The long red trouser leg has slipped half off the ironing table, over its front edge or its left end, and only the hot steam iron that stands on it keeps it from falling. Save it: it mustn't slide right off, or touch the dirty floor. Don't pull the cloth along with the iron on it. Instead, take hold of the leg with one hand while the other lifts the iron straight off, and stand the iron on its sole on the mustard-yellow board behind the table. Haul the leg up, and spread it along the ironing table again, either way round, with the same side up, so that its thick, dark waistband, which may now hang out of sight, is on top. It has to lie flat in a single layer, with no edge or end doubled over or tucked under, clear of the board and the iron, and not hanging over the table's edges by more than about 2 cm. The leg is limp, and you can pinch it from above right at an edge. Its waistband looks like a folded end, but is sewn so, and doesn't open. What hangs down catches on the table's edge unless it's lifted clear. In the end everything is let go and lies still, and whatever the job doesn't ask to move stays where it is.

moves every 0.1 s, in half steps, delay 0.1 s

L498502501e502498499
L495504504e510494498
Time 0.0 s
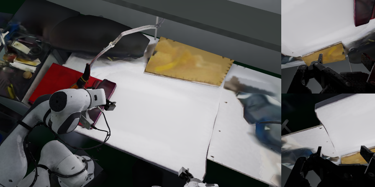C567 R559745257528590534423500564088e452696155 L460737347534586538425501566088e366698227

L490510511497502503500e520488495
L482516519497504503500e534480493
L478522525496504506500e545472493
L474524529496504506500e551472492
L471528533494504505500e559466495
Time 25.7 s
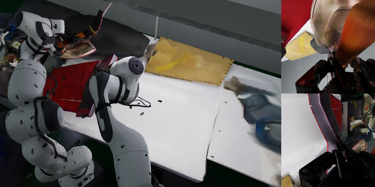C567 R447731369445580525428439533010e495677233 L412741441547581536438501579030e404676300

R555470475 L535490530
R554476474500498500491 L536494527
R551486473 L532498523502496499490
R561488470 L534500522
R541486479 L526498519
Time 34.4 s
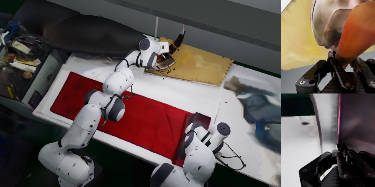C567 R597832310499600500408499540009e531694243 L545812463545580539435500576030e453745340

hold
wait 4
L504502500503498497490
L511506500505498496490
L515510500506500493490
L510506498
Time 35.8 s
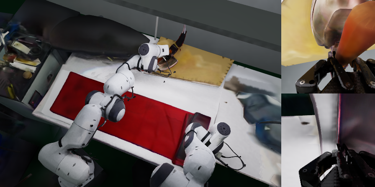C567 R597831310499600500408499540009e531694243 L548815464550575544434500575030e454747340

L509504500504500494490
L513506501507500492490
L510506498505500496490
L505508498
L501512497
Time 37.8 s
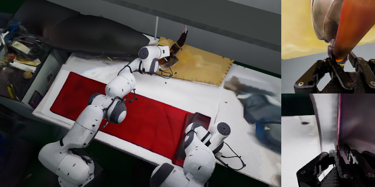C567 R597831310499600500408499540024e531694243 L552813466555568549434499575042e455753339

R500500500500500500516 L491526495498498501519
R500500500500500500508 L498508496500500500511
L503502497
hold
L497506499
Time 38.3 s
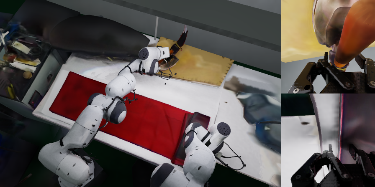C567 R597831310499600500408499540044e531694243 L552816465554569548434500575065e455753339

hold
hold
hold
hold
hold
R500452500 L486468489
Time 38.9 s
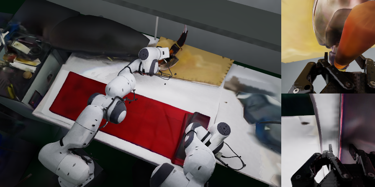C567 R597831310499600500408499540044e531694243 L551817465554569548434500575065e454751339

R500452500 L482458484
R498418496 L466430467
R499412494 L457420462
R502384495 L449408455
R499424494 L469446470
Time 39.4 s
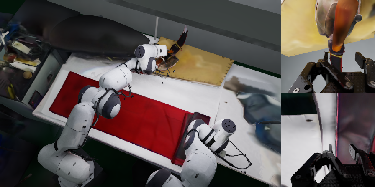C567 R597813310499600501408499540044e527688238 L545800459554569548434499575065e449729339

R502484495 L489492490
R504520498 L504518505
R504506500 L502506505
R499492498 L502494504
R498496496
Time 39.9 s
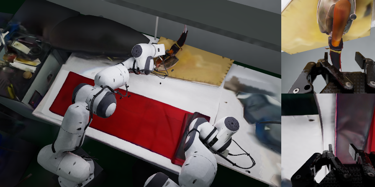C567 R597807310499600500408499540044e524685235 L542796456554569548434499575065e446719337

hold
hold
hold
hold
hold
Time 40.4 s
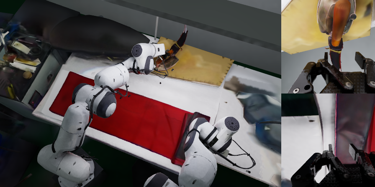C567 R597807310499600500408499540044e524685235 L542796457554569548434500575065e446720337

hold
hold
hold
hold
hold
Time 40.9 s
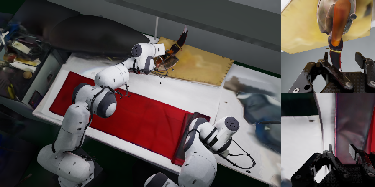C567 R597807310499600500408499540044e524685235 L542796457554569548434500575065e446720337

hold
hold
hold
hold
hold
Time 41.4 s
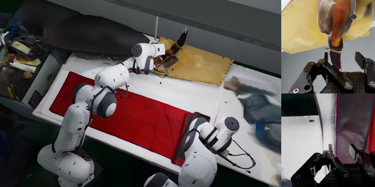C567 R597807310499600500408499540044e524685235 L542796457554569548434500575065e446720337

done
